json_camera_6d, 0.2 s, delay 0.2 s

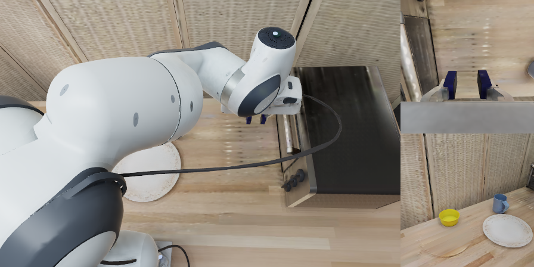R 159 -40 756, 5 47 88, -100 -2 7, 29. Camera 919, -6 -44 -89
{"arm": {"position": [0.159, -0.040, 0.756], "rotation": [-0.056, 0.884, -0.464, -0.997, -0.024, 0.075], "gripper": 0.029}}

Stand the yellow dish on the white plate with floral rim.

{"arm": {"position": [0.089, -0.046, 0.781], "rotation": [-0.097, 0.895, -0.436, -0.994, -0.064, 0.090], "gripper": 0.029}}
